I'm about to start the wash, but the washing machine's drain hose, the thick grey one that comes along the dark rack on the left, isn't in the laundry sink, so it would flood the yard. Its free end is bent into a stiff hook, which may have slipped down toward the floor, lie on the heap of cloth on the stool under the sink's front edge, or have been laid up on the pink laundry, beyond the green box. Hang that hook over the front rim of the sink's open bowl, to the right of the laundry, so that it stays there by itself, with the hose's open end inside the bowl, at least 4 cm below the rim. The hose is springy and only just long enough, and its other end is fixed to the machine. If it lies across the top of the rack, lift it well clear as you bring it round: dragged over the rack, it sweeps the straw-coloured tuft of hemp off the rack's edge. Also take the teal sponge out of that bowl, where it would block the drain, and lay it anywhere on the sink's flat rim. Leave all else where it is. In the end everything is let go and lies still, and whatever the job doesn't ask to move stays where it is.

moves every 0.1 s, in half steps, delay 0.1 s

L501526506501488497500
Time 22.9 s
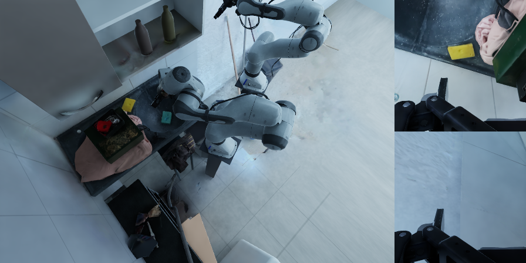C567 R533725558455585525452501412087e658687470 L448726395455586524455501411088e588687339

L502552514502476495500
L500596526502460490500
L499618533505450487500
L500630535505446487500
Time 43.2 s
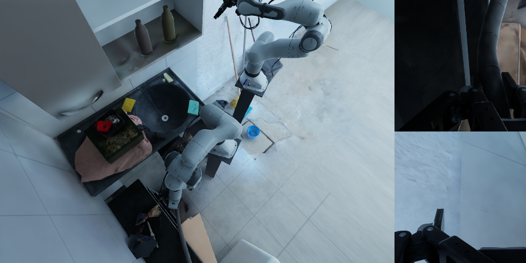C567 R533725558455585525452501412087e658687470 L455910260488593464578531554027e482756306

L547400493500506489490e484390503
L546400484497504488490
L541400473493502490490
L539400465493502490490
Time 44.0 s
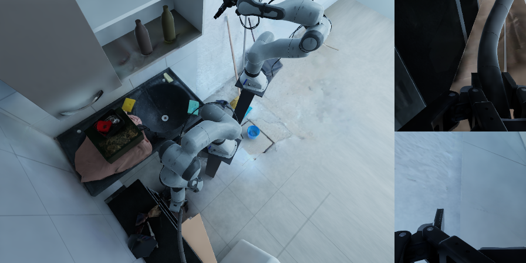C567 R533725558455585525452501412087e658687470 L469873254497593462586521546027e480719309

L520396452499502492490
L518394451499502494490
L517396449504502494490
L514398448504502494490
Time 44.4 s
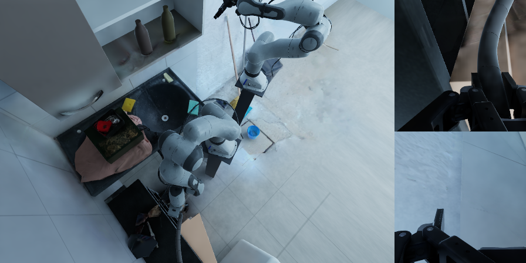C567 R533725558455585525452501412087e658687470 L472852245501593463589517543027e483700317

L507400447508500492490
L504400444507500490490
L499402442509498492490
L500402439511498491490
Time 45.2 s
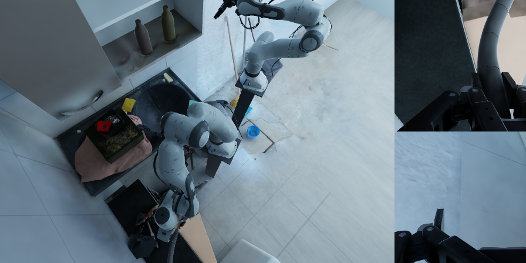C567 R533725558455585525452501412087e658687470 L471815228513598483590496543027e488683330

L494398461525492482490
L493400468528490484490
L492418477529490485490
L493430484530490485490
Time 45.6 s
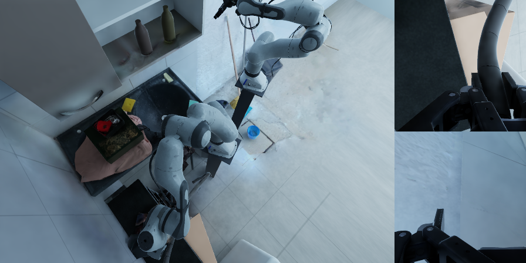C567 R533725558455585525452501412087e658687470 L469796224524597504586477545027e488686327

L490450502531490486490
L489460509532488488490
L488470512528488490490
L491474510528488490490
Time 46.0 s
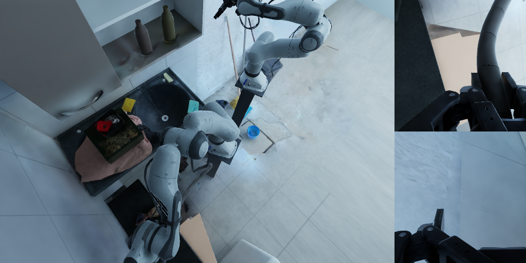C567 R533725558455585525452501412087e658687470 L466789228530591528581460543027e487696317

L492478508523490492490
L493480510521492493490
L495482504513494494490
L497484503511494495490
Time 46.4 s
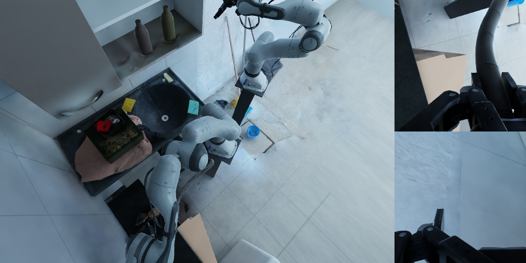C567 R533725558455585525452501412087e658687470 L464786231533584544577449539027e487707308

L498488501507496495490
L502490499505496496490
L503494497
L503496497
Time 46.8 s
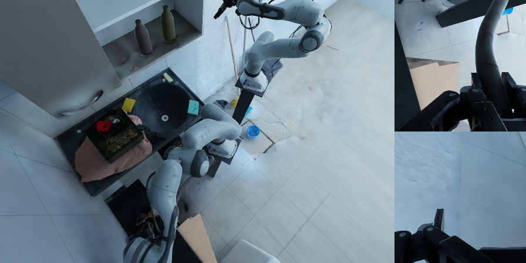C567 R533725558455585525452501412087e658687470 L464785232533581548575446539027e488713305

L505494496
L505494496
L505494496
L505494496
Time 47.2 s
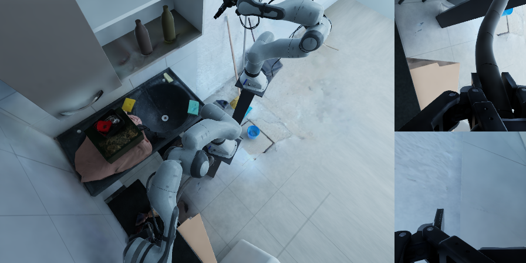C567 R533725558455585525452501412087e658687470 L464785232533581548575446539027e488713304

L505494496
L505494496
L505494496
L505494496
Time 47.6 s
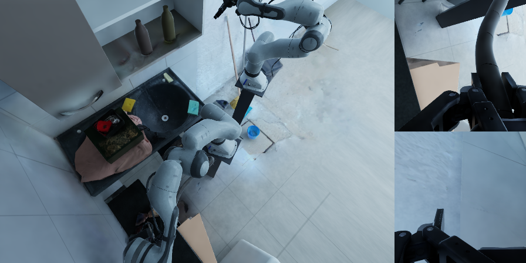C567 R533725558455585525452501412087e659688470 L464785232533581548575446539027e488713304

L505494496
L505494496
L505494496
L505494496
L505494496
L505494496
L505494496
L505494496
L505494496
L505494496
L505494496
L505494496
L505494496
L505494496
L505494496
L505494496
L505494496
L505494496
L505494496
L505494496
L505494496
L505494496
L505494496
L505494496
L505494496
L505494496
L505494496
L505494496
L505494496
L503494497
L505494496
L505494496
L505494496
L505494496
L505494496
L505494496
L505494496
L505494496
L505494496
L505494496
L503494497
L503494497
L505494496
L505494496
L505494496
L505494496
L505494496
R496508480499488503500 L505494496
R491516458498478505500 L505494496
R482528425494462511500 L505494496
R479534407494450516500 L505494496
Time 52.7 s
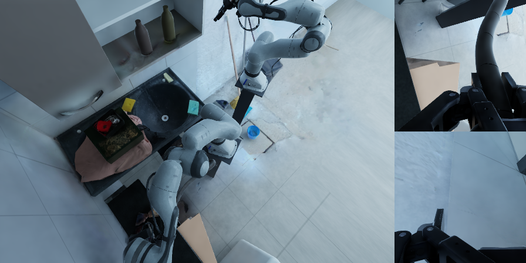C567 R532728552450585519463499407087e662691473 L464785232533581548575446539027e488713304

R475540397492446517500 L505494496
R476540401494448516500 L505494496
R475536404494448516500 L505494496
R475536404494448516500 L505494496
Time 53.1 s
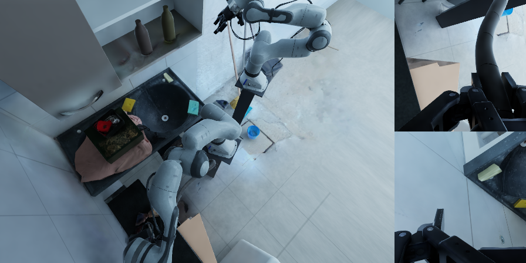C567 R526736529439578491506493400087e675701488 L464785232533581548575446539027e488713304

R476536401494448516500 L505494496
R476536401494448516500 L505494496
R477536403494448516500 L505494496
R477538412494450516500 L505494496
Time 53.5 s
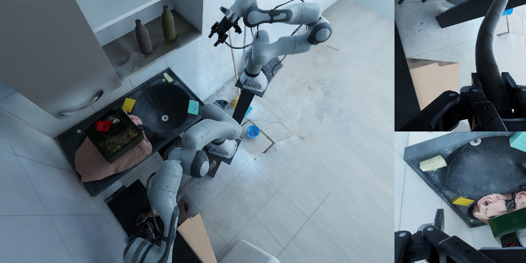C567 R522743508440571463543490410087e675700497 L464785232533581548575446539027e488713304

R477546403496446517500e416398419 L505494496
R469546378492436521500e426404536 L505494496
R465542380490440517500 L505494496
R468534396491446515500 L505494496
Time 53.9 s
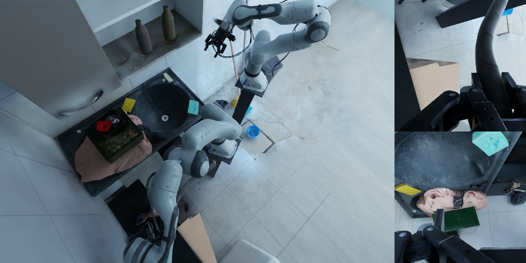C567 R518753487453564439576494435087e660682493 L464785232533581548575446539027e488713304

R475528417493454514500 L505494496
R479528431495460513500 L505494496
R484518453497474508500 L505494496
R489508470497484503500 L505494496
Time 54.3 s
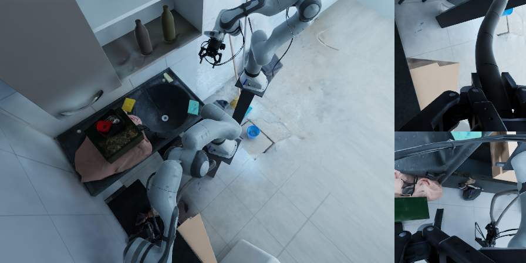C567 R515758473467558426591499458087e645670510 L464785232533581548575446539027e488713304

R493502490499494503500 L505494496
R498500496 L505494496
L505494496
L505494496
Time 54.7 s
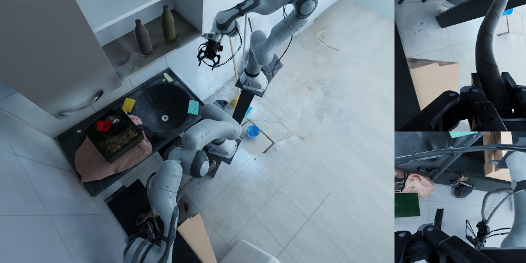C567 R514758470469557424593500462087e640668512 L464785232533581548575446539027e488713305

L505494496
L505494496
L505494496
L505494496
L505494496
L505494496
L505494496
L505494496
L505494496
L502494495496500502490
L499494494495500504490
L494492492493498510490
L490488491490498513490
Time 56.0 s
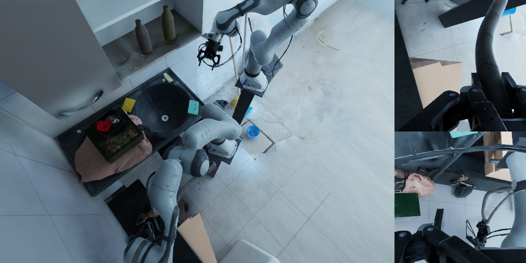C567 R514758470469557424593500462087e640668512 L463785231530583547577450540027e489710306

L487488490489498516490
L487486490489498516490
L486490493491496515490
L488490492491496515490
